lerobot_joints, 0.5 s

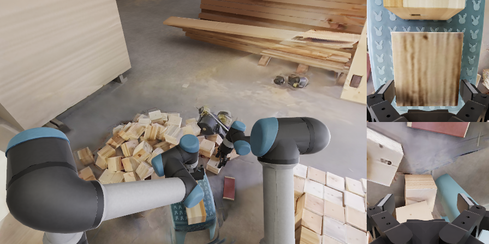R joints -181 -46 101 -134 -71 93, 580 -183 205, -17 33 -93, -98 6 20, 85. L joints -239 -74 114 -130 -90 114, 382 13 371, 0 1 -100, -13 99 1, 85. Camera -71 42 1226, 71 -2 -71, -5 -100 -2
{"right_j1.pos": -181.1, "right_j2.pos": -46.2, "right_j3.pos": 100.8, "right_j4.pos": -134.1, "right_j5.pos": -71.2, "right_j6.pos": 92.6, "right_grip.pos": 100, "left_j1.pos": -239.1, "left_j2.pos": -73.6, "left_j3.pos": 114.2, "left_j4.pos": -130.1, "left_j5.pos": -89.7, "left_j6.pos": 113.6, "left_grip.pos": 100}

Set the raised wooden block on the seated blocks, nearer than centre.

{"right_j1.pos": -181.1, "right_j2.pos": -46.2, "right_j3.pos": 100.8, "right_j4.pos": -134.1, "right_j5.pos": -71.2, "right_j6.pos": 92.6, "right_grip.pos": 100, "left_j1.pos": -239.1, "left_j2.pos": -76.4, "left_j3.pos": 112.3, "left_j4.pos": -125.7, "left_j5.pos": -89.7, "left_j6.pos": 113.6, "left_grip.pos": 100}
